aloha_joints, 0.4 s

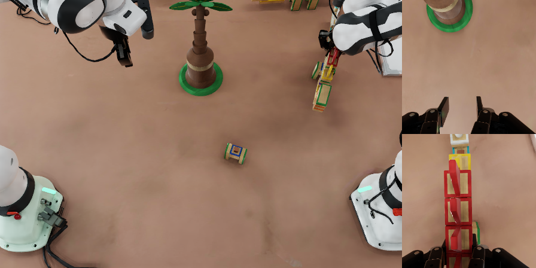R joints 14 0 1 -149 -6 153 39, 447 -418 124, 9 -4 -100, -32 -95 1, 32. L joints -12 -15 -31 -138 -7 124 41, 337 216 264, 0 0 -100, -98 -20 0, 42. Camera -236 -6 1048, 40 2 -92, 0 -100 -2
[-0.208, -0.269, -0.541, -2.401, -0.128, 2.171, 0.710, 0.47, 0.237, 0.002, 0.024, -2.593, -0.097, 2.669, 0.677, 0.36]

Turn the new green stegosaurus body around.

[-0.208, -0.269, -0.541, -2.401, -0.128, 2.171, 0.710, 0.47, 0.233, 0.018, 0.020, -2.601, -0.113, 2.709, 0.683, 0.00]
